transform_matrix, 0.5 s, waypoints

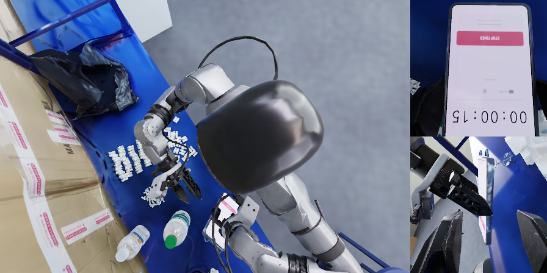R 178 64 168, -7 98 -20, 71 -9 -70, 49. L 134 171 114, 11 -12 -99, -28 95 -15, 79. Camera 101 8 732, -8 -13 -99, -85 53 0
right matrix: 0.702 0.709 -0.072 0.178 0.189 -0.087 0.978 0.064 0.687 -0.700 -0.195 0.168; gripper: 0.049
left matrix: -0.955 -0.279 0.105 0.134 -0.290 0.949 -0.123 0.171 -0.066 -0.148 -0.987 0.114; gripper: 0.079

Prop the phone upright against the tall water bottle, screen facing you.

right matrix: 0.694 0.715 -0.090 0.175 0.201 -0.073 0.977 0.077 0.691 -0.696 -0.194 0.168; gripper: 0.048
left matrix: -0.984 -0.133 0.118 0.137 -0.143 0.987 -0.079 0.167 -0.106 -0.094 -0.990 0.116; gripper: 0.038
